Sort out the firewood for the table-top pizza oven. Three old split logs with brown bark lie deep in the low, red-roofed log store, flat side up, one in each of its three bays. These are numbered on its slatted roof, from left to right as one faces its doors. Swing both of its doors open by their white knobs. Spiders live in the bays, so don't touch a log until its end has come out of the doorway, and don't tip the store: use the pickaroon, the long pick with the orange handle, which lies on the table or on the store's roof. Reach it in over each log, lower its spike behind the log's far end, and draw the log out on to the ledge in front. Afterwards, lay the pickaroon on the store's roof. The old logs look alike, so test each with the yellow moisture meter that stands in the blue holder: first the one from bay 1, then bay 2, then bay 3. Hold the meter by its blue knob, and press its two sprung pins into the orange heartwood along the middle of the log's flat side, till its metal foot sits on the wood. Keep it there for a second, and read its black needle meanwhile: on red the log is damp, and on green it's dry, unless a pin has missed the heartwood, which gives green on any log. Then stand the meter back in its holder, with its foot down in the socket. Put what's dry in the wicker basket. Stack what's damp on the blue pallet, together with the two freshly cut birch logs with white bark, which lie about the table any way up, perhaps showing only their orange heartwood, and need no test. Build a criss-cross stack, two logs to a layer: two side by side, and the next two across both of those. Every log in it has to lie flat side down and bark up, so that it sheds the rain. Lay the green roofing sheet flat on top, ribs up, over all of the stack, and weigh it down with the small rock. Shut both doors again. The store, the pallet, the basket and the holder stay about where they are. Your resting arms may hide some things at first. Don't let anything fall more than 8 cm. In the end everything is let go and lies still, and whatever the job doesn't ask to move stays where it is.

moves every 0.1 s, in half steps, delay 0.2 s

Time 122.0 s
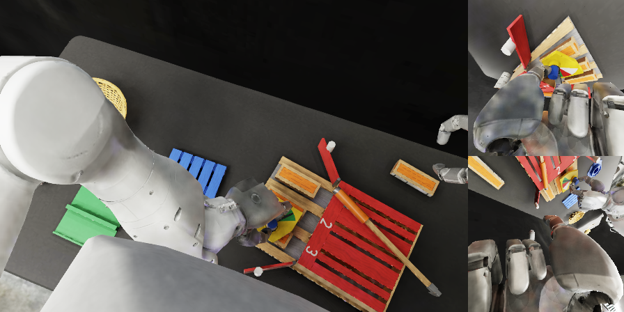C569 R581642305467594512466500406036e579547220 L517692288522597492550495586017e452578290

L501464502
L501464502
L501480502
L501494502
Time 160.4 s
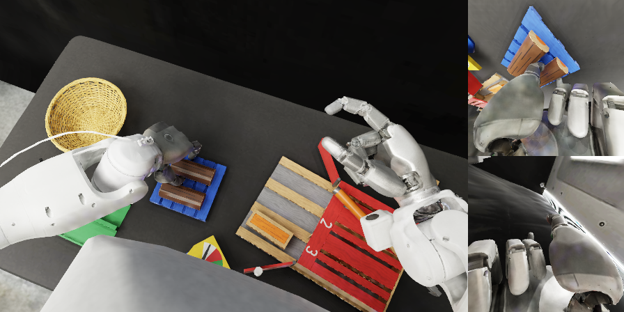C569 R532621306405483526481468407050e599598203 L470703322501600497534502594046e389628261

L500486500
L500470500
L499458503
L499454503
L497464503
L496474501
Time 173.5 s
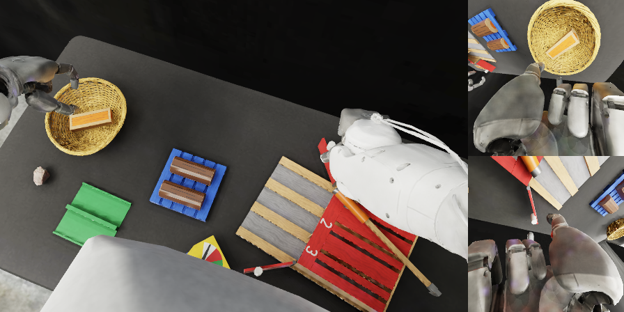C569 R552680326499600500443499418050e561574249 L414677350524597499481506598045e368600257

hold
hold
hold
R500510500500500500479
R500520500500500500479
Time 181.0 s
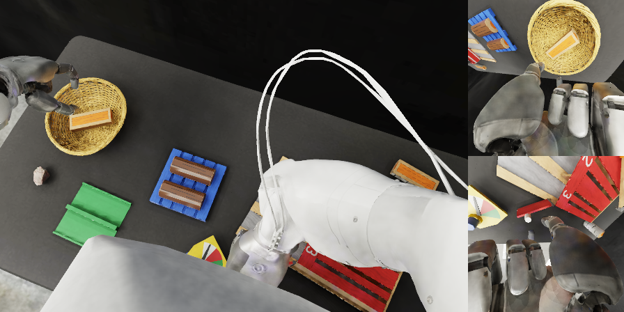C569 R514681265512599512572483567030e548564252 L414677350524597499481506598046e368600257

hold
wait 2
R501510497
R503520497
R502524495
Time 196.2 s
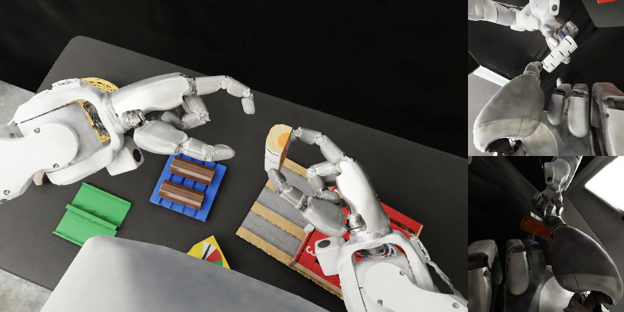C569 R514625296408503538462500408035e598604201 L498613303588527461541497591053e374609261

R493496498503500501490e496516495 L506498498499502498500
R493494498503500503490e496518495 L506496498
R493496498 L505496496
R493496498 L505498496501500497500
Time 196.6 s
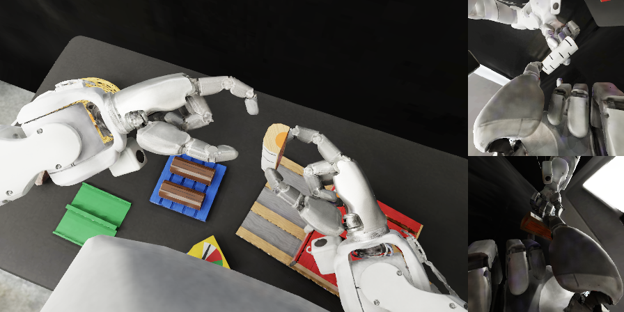C569 R513624296408501538462501408035e597605201 L500612302588526460542497591053e375610262

R493496498501500504490 L506498498
R496494500 L506496498
hold
Re498508494
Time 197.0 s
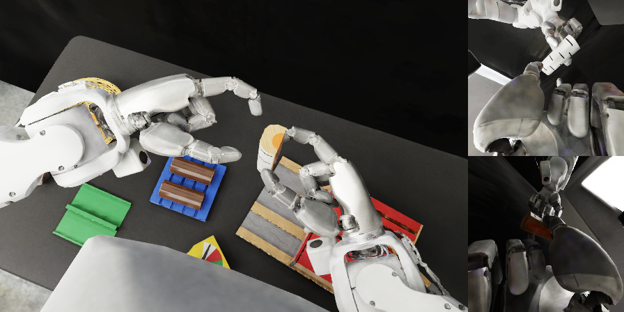C569 R512623296407499538462501407035e597607201 L501611301588525460542496591053e376611262

Re498508494
hold
hold
hold
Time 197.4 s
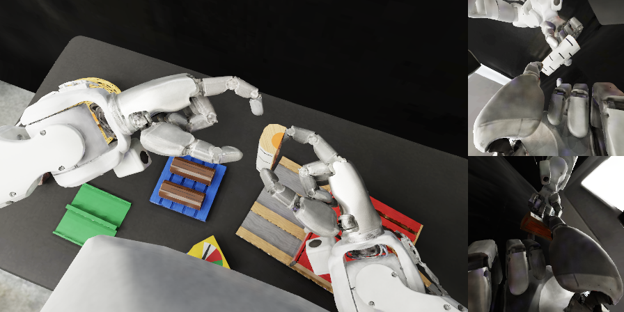C569 R512623296407499538462501407035e597607201 L501611301588525460542496591053e376611262

hold
hold
hold
L505502496
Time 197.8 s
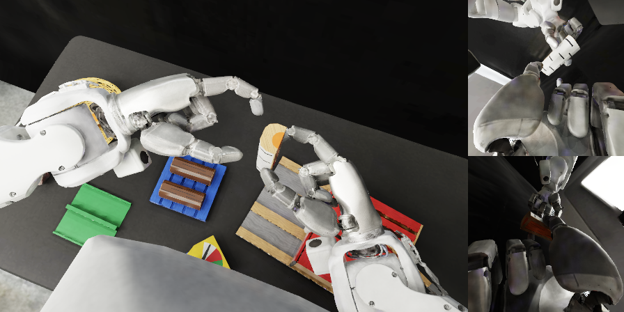C569 R512623296407499538462501407035e597607201 L501611301588525460542496591053e376611262

L510504494
L513504495
L507502497
L507502497
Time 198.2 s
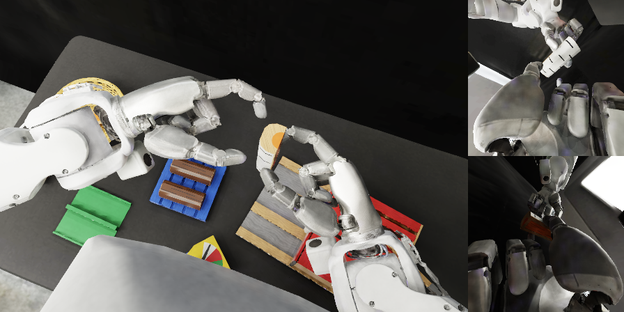C569 R512623296407499538462501407035e597608201 L502612300588525460542496591053e377612262

L509502496
L509502496
L509502496501500497500
L506502498
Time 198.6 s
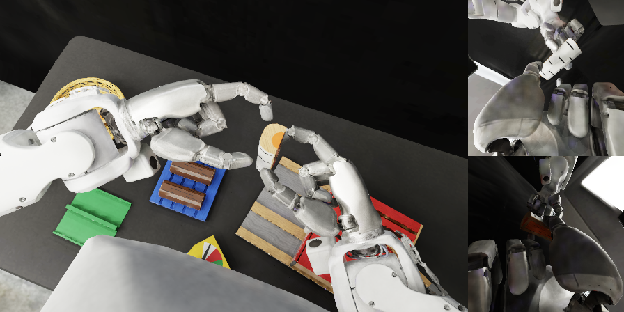C569 R512623296407499538462501407035e597608201 L504612300588525460542496591053e378613263

L505502496
L505502496
L507502497
L507502497
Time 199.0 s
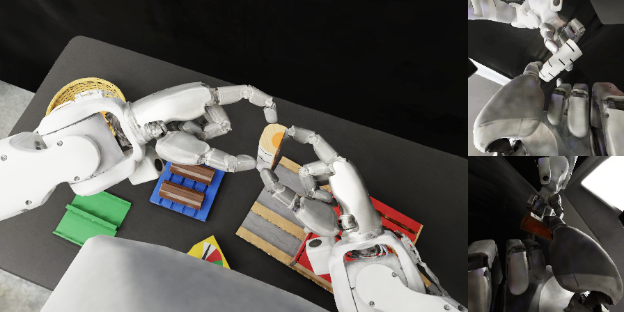C569 R512623296407499538462501407035e597608201 L505613299588525460542495591053e379614263

L506500498
L506500498
L506502498
L506502498
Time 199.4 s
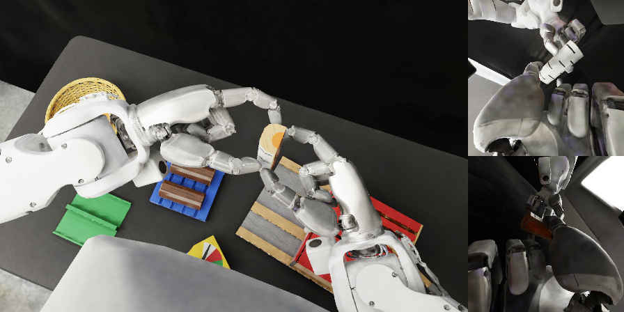C569 R512623296407499538462501407035e597608201 L507613298588525460542495591053e380615263

L507502497
L507502497
L506502498
hold
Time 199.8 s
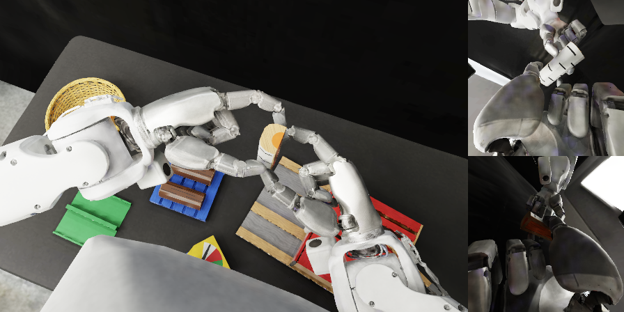C569 R512623296407499538462501407035e597608201 L508614298588524460542495590053e381616264

hold
L498500501500498500463
L498500501500498500463
L500500500500500500486
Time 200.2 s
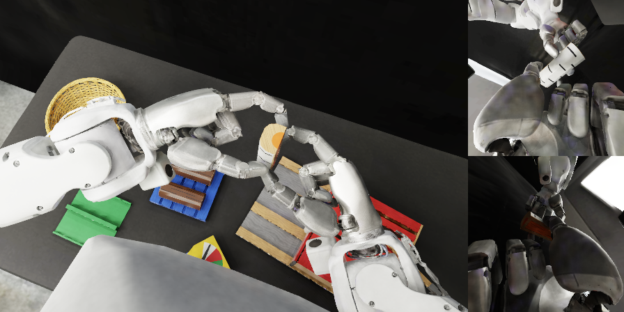C569 R512623296407499538462501407035e597608201 L509614297589524460542495591044e381617264

L500500500500500500486
L500500500500500500486
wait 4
R500500500500500500521
R500500500500500500521
R500500500500500500513
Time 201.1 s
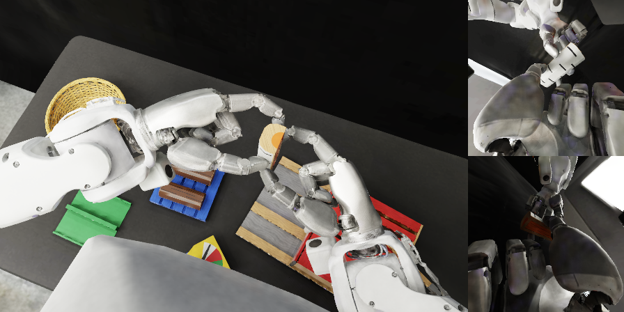C569 R512623296407499538462501407036e597608201 L509614298589524461542495591036e381617264

hold
hold
hold
hold
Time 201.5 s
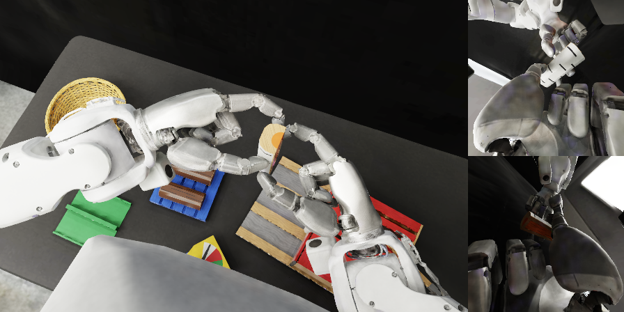C569 R512623296407499538462501407050e597607200 L509614298589524461542495591036e381617264

R509492496
R520484490
R528478489
R530474489
R524480491
R519486493
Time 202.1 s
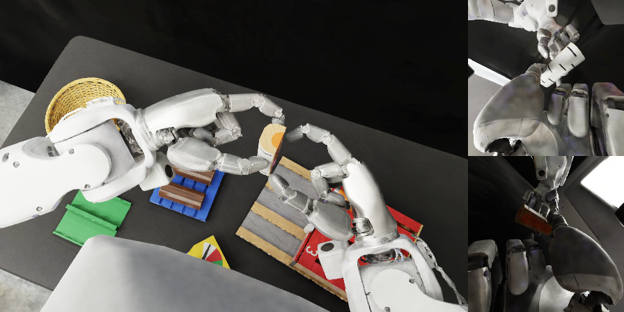C569 R517618294407499538462501407050e599605196 L509614298589524461542495591036e381617264

R509492496
R503498501
R500500500
hold
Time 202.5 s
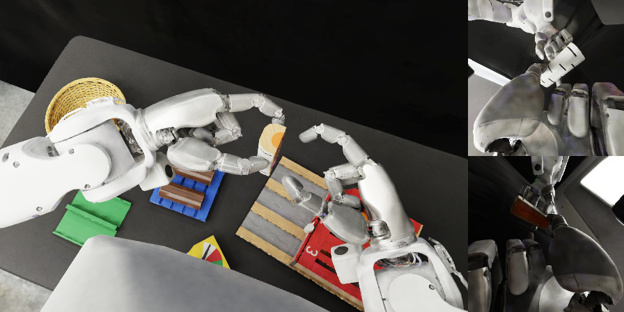C569 R519617293407499538462501407050e600603193 L509614298589524461542495591036e381616264

hold
L500502500503502501490e500496504
L501510497510506503490e498484511
L498522494521512505490e497470520
L490532497529516508490e495456526
L482538503532518511490e492448524
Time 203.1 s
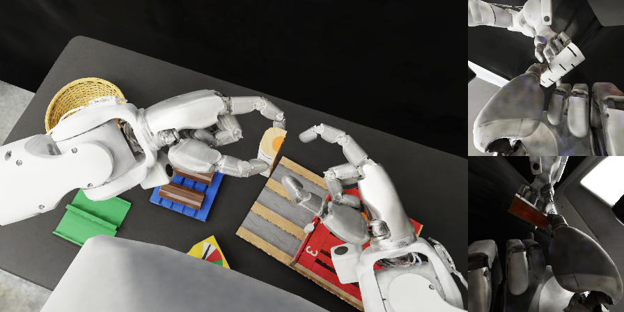C569 R519616293407499538462501407050e600603193 L509616297586529458546489588036e381613266

L471542507533518513490e491446521
L461544511530516512490e490448514
L456540513528514511490e490454508
L459530511521512509490e491464504
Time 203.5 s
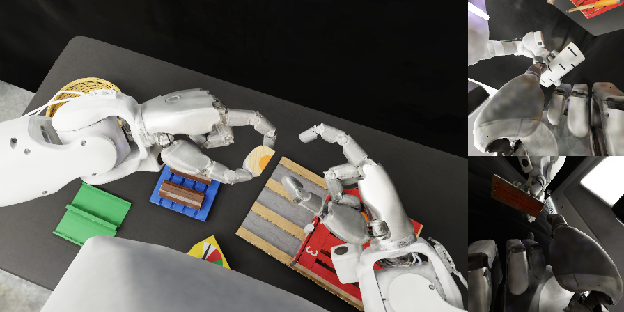C569 R519616293407499538462501407050e600603193 L503626297577547456559475577036e379603270

L474516510513508506490e494478502
L491504504505502502490e498492501
hold
hold
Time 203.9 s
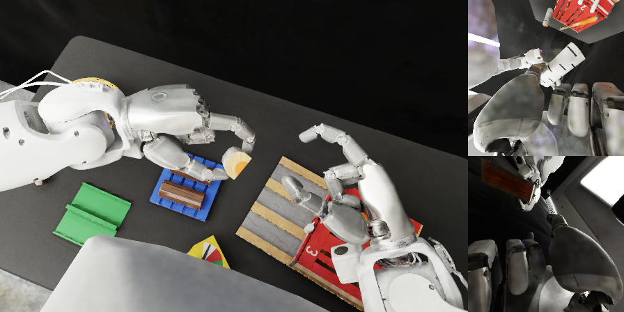C569 R519616293407499538462501407050e600603193 L497630299572554457565470570036e378598271

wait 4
L501504502e503500501
L506516500503502503490e507502506
L513532495507502506490e513502512
L518546491510502509490e520502518
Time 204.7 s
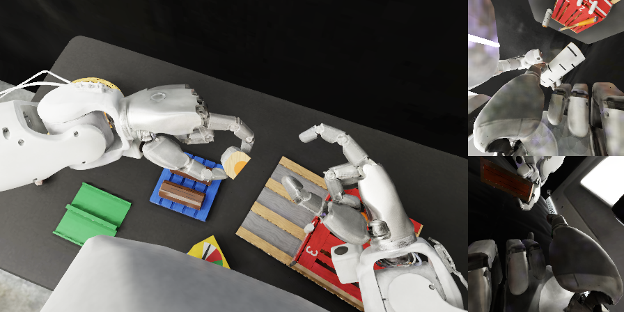C569 R519616293407499538462501407050e600603193 L498632299571556457565470570036e379597272

L522558490515506511490e526500524
L525568486520508512490e533498530
L524576484523510515490e537496531
L519584482525512516490e543492533
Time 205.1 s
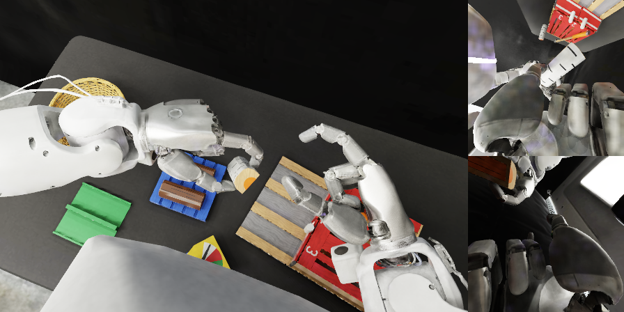C569 R519616293407499538462501407050e600603193 L502645297565566462570468564036e384597276

L512586480530516516490e546486536
L502586484535518519490e550480535
L493586488537522518490e551476534
L481582495537526518490e555470532
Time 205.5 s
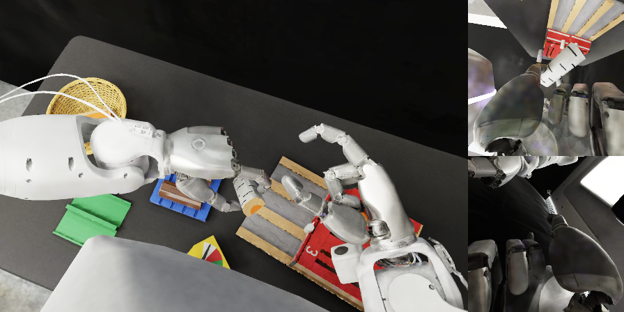C569 R519616293407499538462501407050e600603193 L503665293551582472581466548036e394594284

L468576501539530517490e556464530
L456568513541532518490e557460525
L444558521538532520490e553456520
L437546531535534519490e553454516
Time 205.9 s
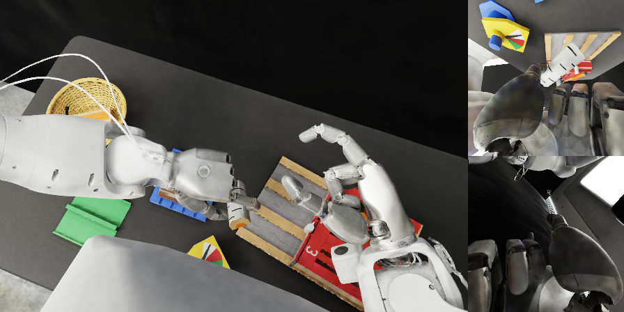C569 R519616293407499538462501407050e600603193 L496682293534593490593468519036e405587290

L430534540535534519490e550454513
L428520547531532518490e546454508
L429510549526530518490e542458503
L431502550524528517490e537460501
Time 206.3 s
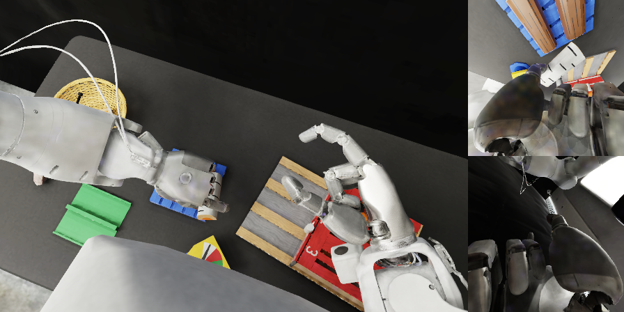C569 R519616293407499538462501407050e600603193 L480690302520598507597481488035e415578292

L439494547519524516490e532466499
L450490538516518513490e523472498
L464490529510512509490e516480498
L479494517504506505490e510488498
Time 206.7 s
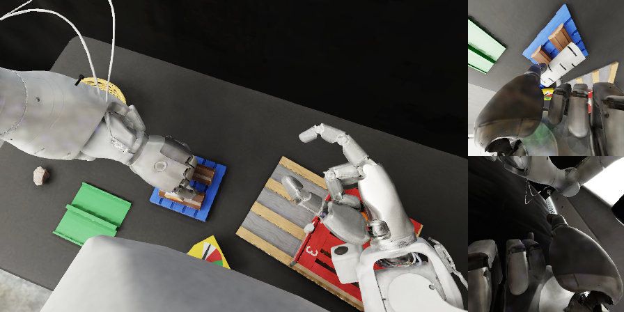C569 R519616293407499538462501407050e600603193 L467690311510598519595496469035e422571293

L493498505e504496500
hold
hold
hold
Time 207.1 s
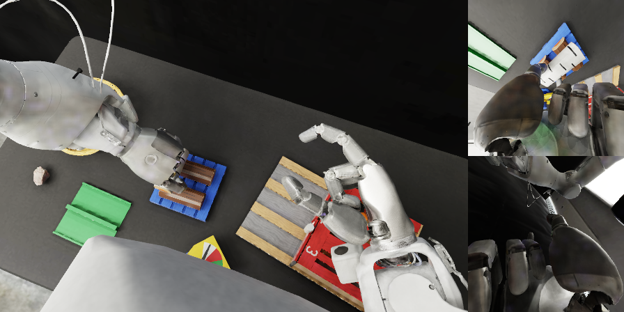C569 R519617293407499538462501407050e600603193 L464689313509597521594499466035e423569292

hold
R500502500e500500500
R495510498499498496500e500498504
R489520494499496492500e500496506
R484530491499494485500e500494511
R479542489497494482500e501490515
R477550485497492480500e500488517
R478558481497492475500e500484517
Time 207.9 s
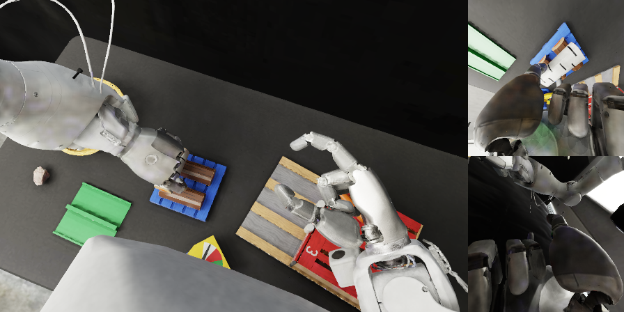C569 R516623291406509534466503406050e600601195 L464689313509597521594499466035e423569292

R482564475498490473500e501482519
R487568471497488469500e501478519
R492576469497488465500e501474519
R499580464499488464500e500472522
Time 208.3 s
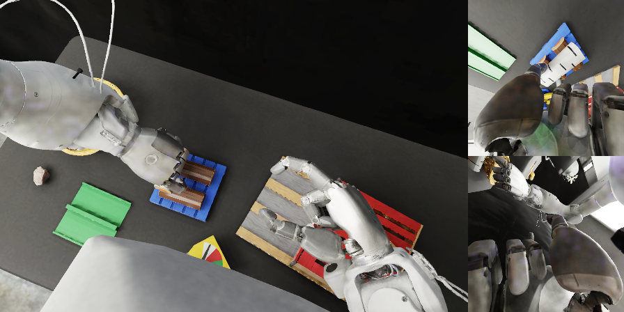C569 R512635286407526528473506404050e600598198 L464689313509597521594499466035e423569292

R510582460500488461500e499468520
R522580457500486460500e498464518
R537580456500486460500e498462516
R549580454501486459500e497460514
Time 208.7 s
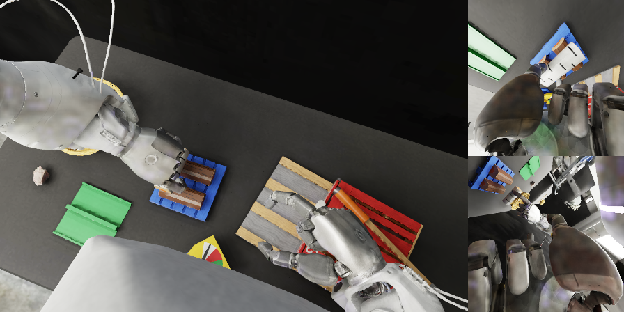C569 R514656276418555517487512402050e600590203 L464689313509597521594499466035e423569292

R561574451501486457500e496456512
R572566449501488457500e495452508
R583558449501488459500e496452506
R590550449500488460500e494454502
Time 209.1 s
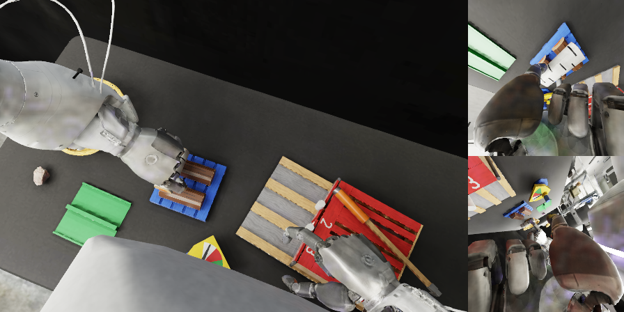C569 R527672265438578510501514401050e599581205 L464689313509597521594499466035e423569292

R598542448500488460500e493452498
R600530449500488461500e492454497
R602522448499490464500e492454495
R598514450499492468500e491458493
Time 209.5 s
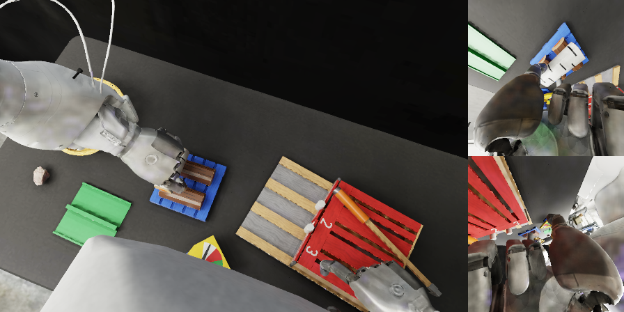C569 R547682253464593505514511402050e597572205 L464689313509597521594499466035e423569292

R595506451499494470500e490460491
R588500451498494473500e489462489
R577496455498494477500e491466488
R567494462498496479500e491472488
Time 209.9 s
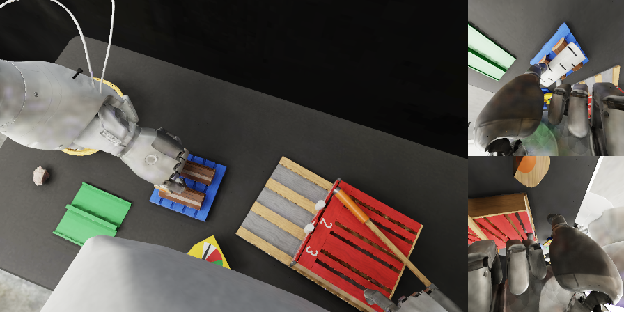C569 R565684243483598502521506402050e596564203 L464689313509597521594499466035e423569292

R558492467498498484500e492476490
R545492472499498487500e493480492
R533494479498498490500e495486493
R517496489e497492497
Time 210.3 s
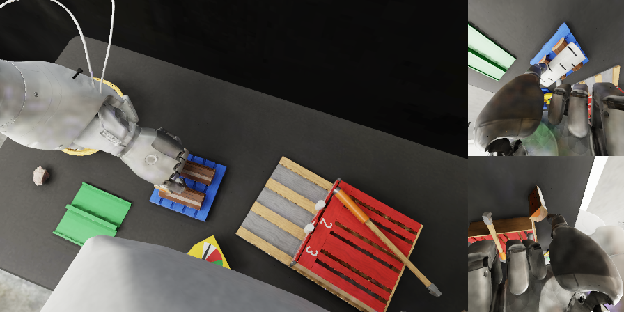C569 R579683234496600501524501403050e594558201 L464689313509597521594499466035e423569292

R507498495e497496499
hold
hold
hold
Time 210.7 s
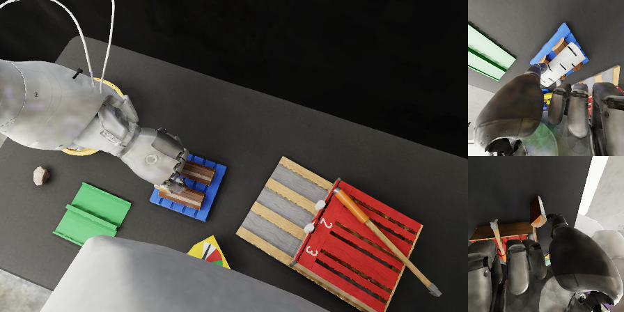C569 R582682232499600500524500403050e594557200 L464689313509597521594499466035e423569292

hold
L498508501
L498516501502502499490
L499520498
L500520500
L499518498
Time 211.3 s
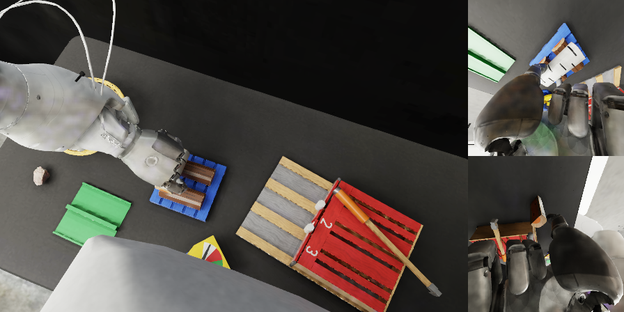C569 R582682232500600500524500403050e594557200 L464691313509597521594499466035e423571293

L499514498e487514501
L498514501e487514501
L496514500
L499512498
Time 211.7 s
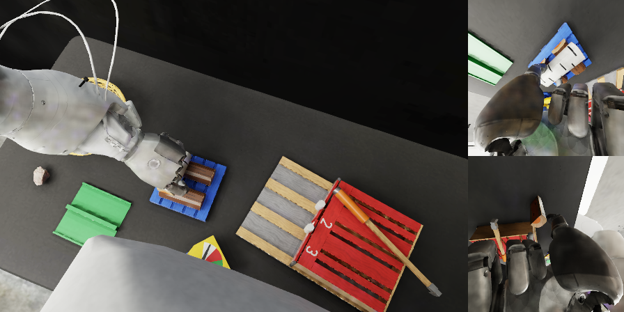C569 R582682232500600500524500403050e594557200 L464695314509597522594499466035e423574293

L500508500
L499504498
hold
L500502500502500499516
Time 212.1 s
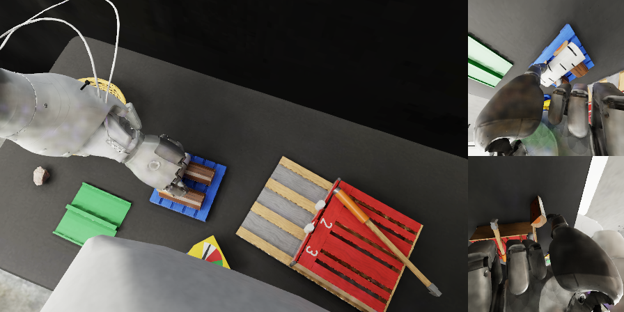C569 R582682232500600500524500403050e594557200 L464697314509597521594499466035e423576293

L500500500503500501516
L497500499501500502510
hold
hold
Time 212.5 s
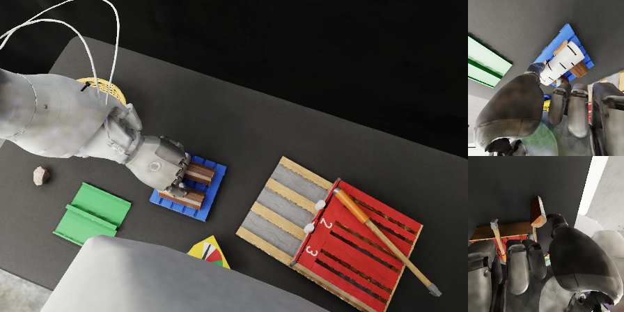C569 R582682232500600500524500403050e594557200 L464697313509597522594499466044e423576293

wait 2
L500486500
L500470500
L501458502
L499452503
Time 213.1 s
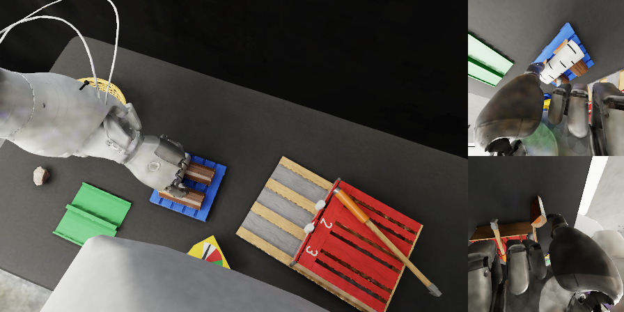C569 R582682232500600500524500403050e594557200 L464694313509597522594499465045e422573293

L500462504
L501476502e481486495
L500488500e481496496
hold
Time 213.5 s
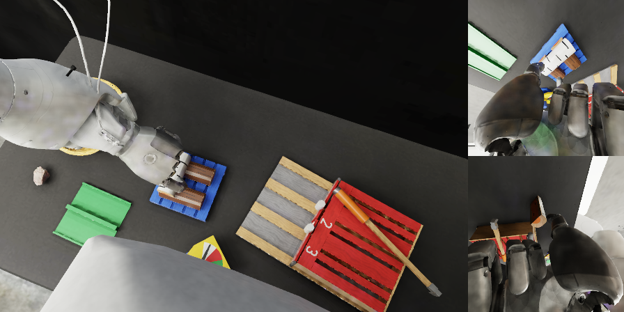C569 R582682232500600500524500403050e594557200 L464686313509597522594499465045e420567292

hold
hold
R500510500
R499518498
R497524497500504500500
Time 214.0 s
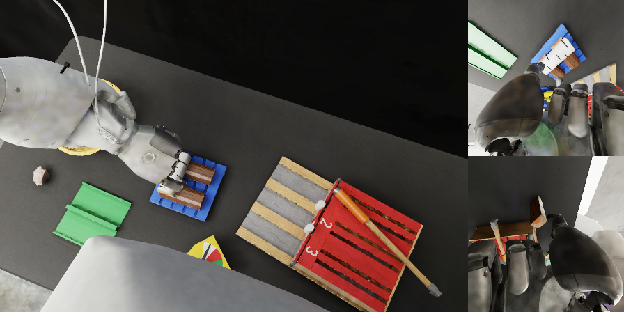C569 R582683232500600500525500403050e594558200 L464685313509597522594499466046e418567291

R497524497e516524479
R499520496e512522476
R499518498
R499518498
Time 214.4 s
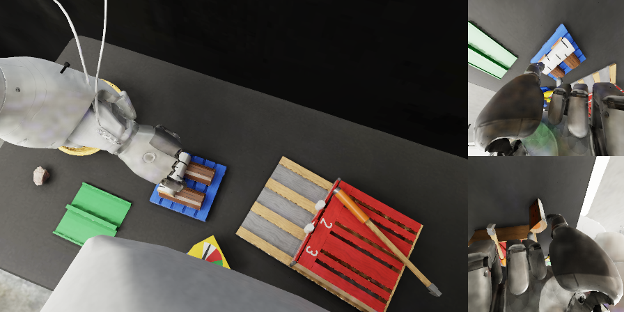C569 R582687232500600500523500403050e596562198 L464685313509597522594499465046e418567291

R499516498
R500512500
R500510500e505514481
R500506500e505508481
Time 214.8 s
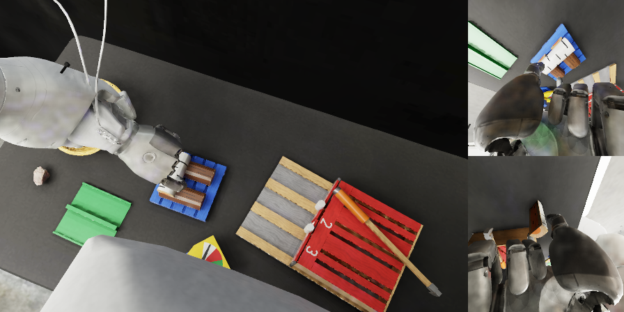C569 R582690231500600500523500403050e598565196 L464685313509597522594499465046e418567291

hold
R500500500500502500466
R500500500500502500466
R500500500500502500487
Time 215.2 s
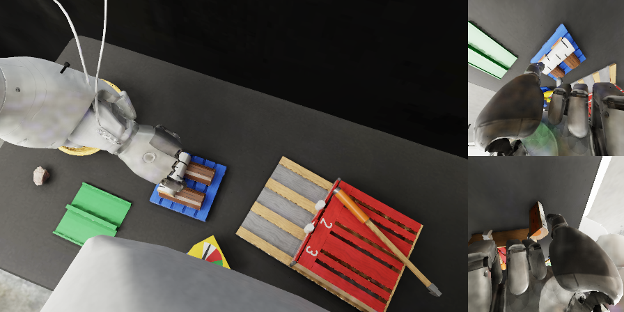C569 R582691231500600500523500403034e598567194 L464685313509597522594499465046e418567291

R500500500500502500488
R500500500500500500488
R500484500
R500466500
R501442502
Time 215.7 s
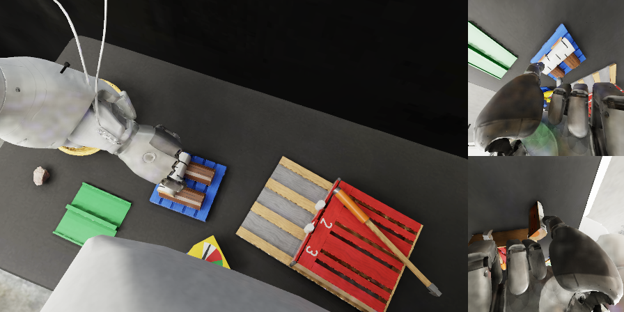C569 R582690231500600500522500403033e597564195 L464685313509597522594499465046e418567291

R501424502
R501426504
R503434503e455432532
R503452501e460450535
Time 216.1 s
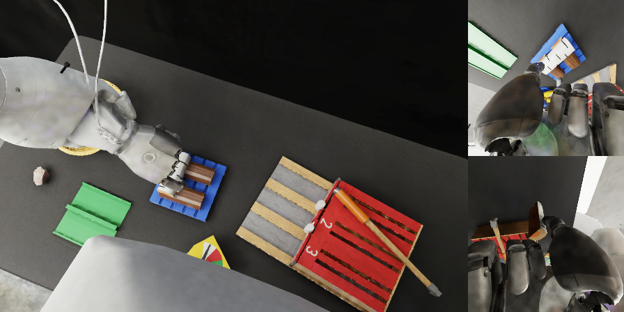C569 R582676231499600500522500403033e592552197 L464685313509597522594499465046e418567291

R500468500
R498484501
R501496502
hold
